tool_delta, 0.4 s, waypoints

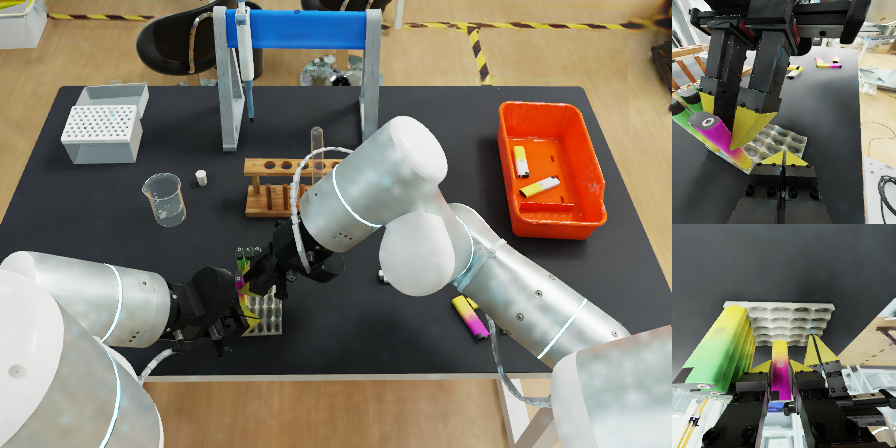R -129 802 528, -65 76 -3, 6 1 -100, 20. L -124 839 481, 63 71 32, 44 1 -90, 0. Camera 859, 1 78 63, 100 -1 0

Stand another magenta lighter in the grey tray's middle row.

R500500499505500506515 L500500500500500500500
